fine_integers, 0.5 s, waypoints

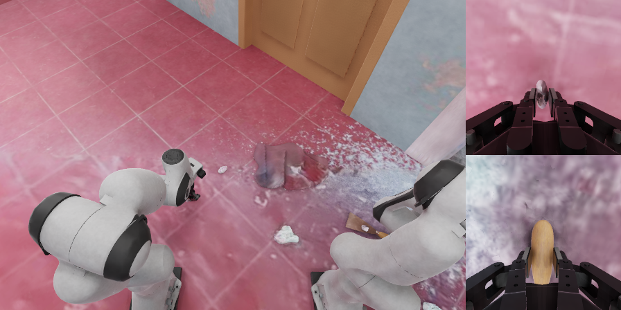R 201 -597 29, 0 0 -100, -90 44 0, 27. L 323 240 115, 2 -1 -100, -57 -82 -1, 16. Camera -146 27 1191, 53 3 -85, 3 -100 -1
20071,-59723,2897,16643,-26637,67,2701,32322,24042,11549,29972,-9408,318,1616

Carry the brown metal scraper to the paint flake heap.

20038,-59706,3498,16561,-26631,-5,17,34182,15806,11440,28590,-13005,-97,33
